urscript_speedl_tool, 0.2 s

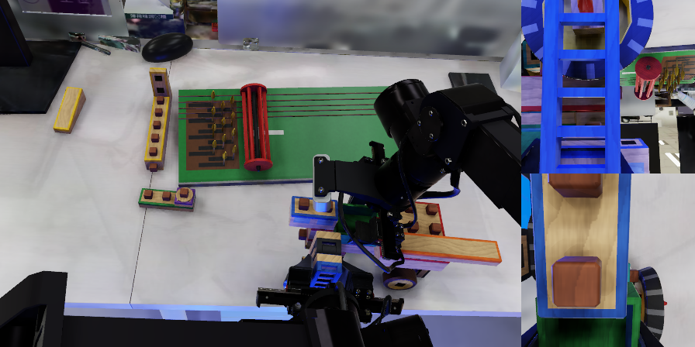R 163 562 312, -29 96 1, 7 1 100, 52. L 113 561 251, 4 50 86, -100 -3 6, 31. Camera 700, 4 82 57, 100 -5 0

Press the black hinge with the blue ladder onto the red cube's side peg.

speedl(in_tool([0.000, 0.000, 0.000, 0.00, 0.00, 0.00]), a=5) # right
rq_move(223) # right
speedl(in_tool([0.017, 0.004, 0.034, 0.06, -0.01, 0.02]), a=5) # left
rq_move(255) # left
